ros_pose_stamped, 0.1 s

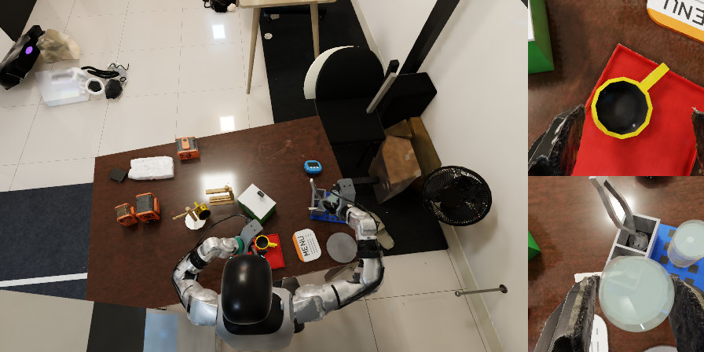R 347 -279 171, 66 27 -71, 13 -96 -24, 44. L 227 -10 79, 24 -67 -70, -87 -47 15, 77. Camera -32 -31 1135, 46 0 -89, -3 -100 -1
right_pose: {position: {x: 0.3473, y: -0.2794, z: 0.1707}, orientation: {x: -0.924, y: -0.017, z: -0.357, w: 0.137}}
right_gripper: {position: 0.0442}
left_pose: {position: {x: 0.2273, y: -0.0096, z: 0.0792}, orientation: {x: 0.805, y: -0.450, z: 0.291, w: 0.253}}
left_gripper: {position: 0.0768}

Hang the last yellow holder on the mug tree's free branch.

right_pose: {position: {x: 0.3484, y: -0.2994, z: 0.1625}, orientation: {x: -0.942, y: 0.001, z: -0.326, w: 0.081}}
right_gripper: {position: 0.0303}
left_pose: {position: {x: 0.2253, y: 0.0023, z: 0.0695}, orientation: {x: 0.809, y: -0.463, z: 0.301, w: 0.204}}
left_gripper: {position: 0.0778}
